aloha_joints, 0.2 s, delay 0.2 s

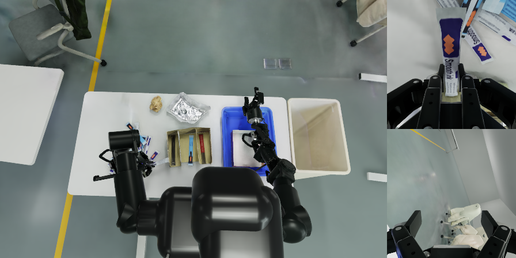R joints 42 -1 34 26 -9 1 30, 597 -214 208, 99 6 -14, 16 -35 92, 87. L joints -77 13 89 -87 84 44 2, 228 280 71, 12 -37 -92, 93 37 -2, 20. Camera 34 57 1351, 30 1 -95, 4 -100 0
[-1.351, 0.226, 1.553, -1.511, 1.468, 0.762, 0.036, 0.23, 0.738, -0.016, 0.600, 0.448, -0.151, 0.012, 0.517, 1.00]

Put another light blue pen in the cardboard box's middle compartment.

[-1.237, 0.048, 1.495, -1.524, 1.845, 0.667, 0.363, 0.00, 0.738, -0.016, 0.600, 0.448, -0.151, 0.012, 0.517, 1.00]
